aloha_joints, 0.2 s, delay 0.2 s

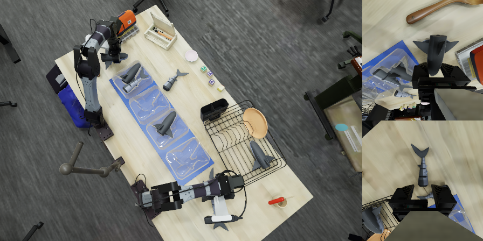R joints -24 110 82 -62 20 96, 298 -446 63, -14 -31 -94, -87 49 -3, 71. L joints 42 126 106 -71 -4 -107, 300 539 55, -7 3 -100, 50 87 -1, 50. Camera 180 -306 1258, 16 24 -96, 82 -57 0
[0.741, 2.194, 1.843, -1.247, -0.067, -1.876, 0.54, -0.416, 1.918, 1.426, -1.088, 0.345, 1.679, 0.76]

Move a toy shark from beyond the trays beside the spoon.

[0.744, 2.218, 1.796, -1.163, -0.051, -1.855, 0.11, -0.416, 1.976, 1.376, -1.000, 0.347, 1.683, 0.77]
